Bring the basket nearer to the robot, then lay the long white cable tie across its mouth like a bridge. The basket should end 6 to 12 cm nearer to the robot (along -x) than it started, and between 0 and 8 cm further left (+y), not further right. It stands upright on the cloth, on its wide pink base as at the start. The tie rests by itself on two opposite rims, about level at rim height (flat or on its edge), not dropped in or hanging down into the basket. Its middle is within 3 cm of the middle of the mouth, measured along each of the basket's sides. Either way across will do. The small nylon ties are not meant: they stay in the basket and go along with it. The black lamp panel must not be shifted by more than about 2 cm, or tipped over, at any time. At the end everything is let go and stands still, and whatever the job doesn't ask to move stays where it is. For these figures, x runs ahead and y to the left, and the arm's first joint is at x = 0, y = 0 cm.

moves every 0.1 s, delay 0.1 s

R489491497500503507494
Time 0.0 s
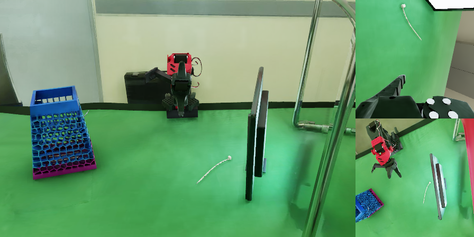C524 R499571420497559420494580559115

R480482493500504513494
R465475489502507520485
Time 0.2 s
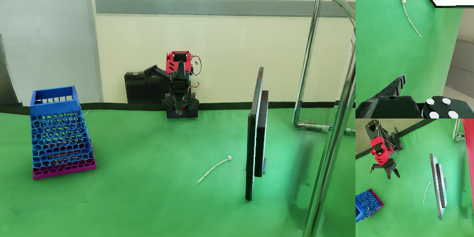C524 R495567418490559420488579560111

R457471487504507524489
R452472486508506525482
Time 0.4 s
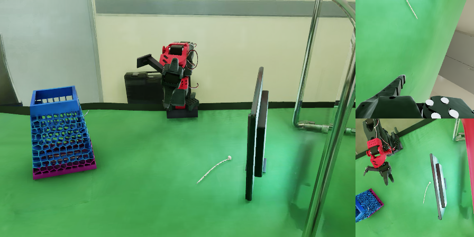C524 R486561415475558422477574563101

R450474485510503525487
R448477484512501524481
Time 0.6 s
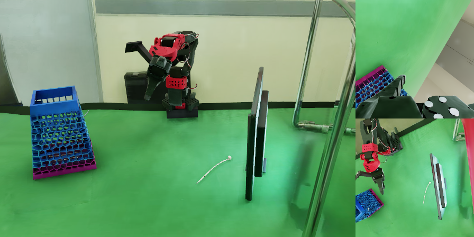C524 R475555412462557427464564568090

R448479484513499524487
R447484483515496523481
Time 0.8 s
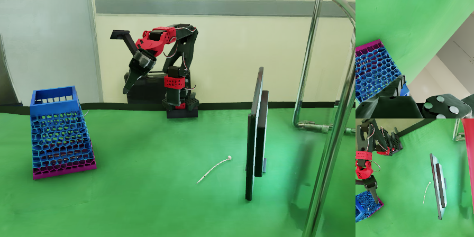C524 R464550409453556432453549573080

R446488483517495523487
R447494483517494521482
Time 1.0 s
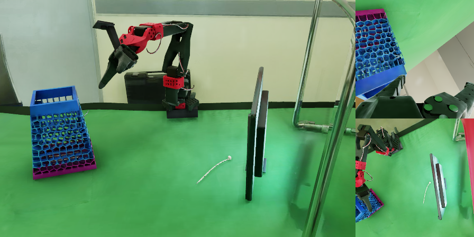C524 R452546404445553435441531575068

R450498484518493518488
R461502487515494513487
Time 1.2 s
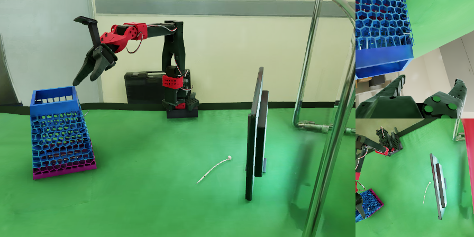C524 R441545401440553439434512575058

R470503490511495510493
R485503494507497505500
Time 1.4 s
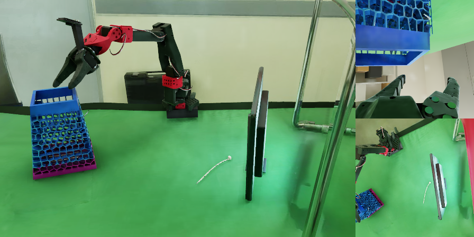C524 R434545399438552441431500573052

R497503498
R502501499
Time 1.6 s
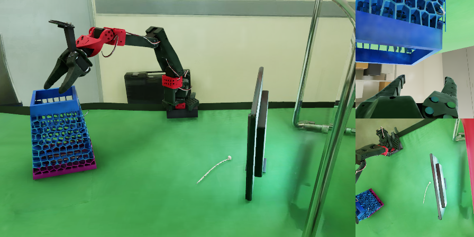C524 R433546399438553442431499573052

R502500499
R502500499
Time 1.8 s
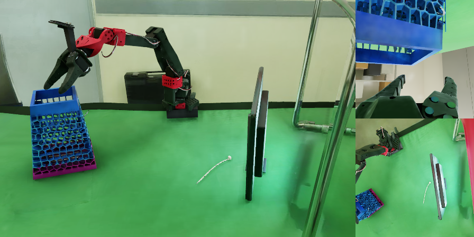C524 R433546399438553442431499573052

R502500499
R502500499
hold
